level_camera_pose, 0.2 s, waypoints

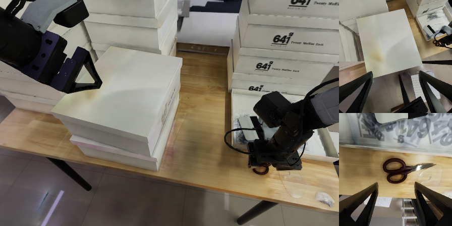R 264 516 222, 0 100 0, 100 0 -10, 77. L -178 203 268, 27 85 45, 85 0 -52, 98. Camera 553, -2 77 64, 100 3 0
R566629306500600500600500490077 L456551317527585545585500448098

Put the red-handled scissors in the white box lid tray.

R567634306500600499600500491077 L456551317527585545586500448098
